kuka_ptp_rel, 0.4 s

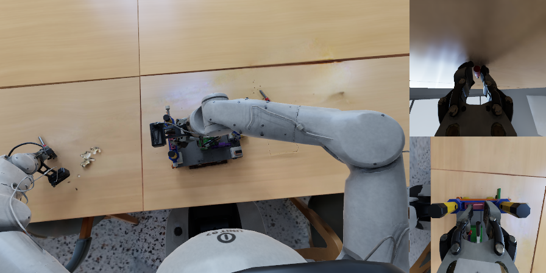R joints 16 -81 -29 -83 0 -22 26, 396 132 184, -3 62 -79, 100 7 1, 23. L joints -1 -40 81 -46 106 11 15, 409 681 15, 34 21 -92, -53 85 -1, 14. Camera 238 32 909, 20 -2 -98, -9 -100 0

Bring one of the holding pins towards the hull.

R: PTP_REL {A1 -0.15, A2 0.23, A3 -0.06, A4 -0.09, A5 -0.31, A6 -0.06, A7 -0.50}
R: GRIP(37.6)
L: GRIP(0.0)
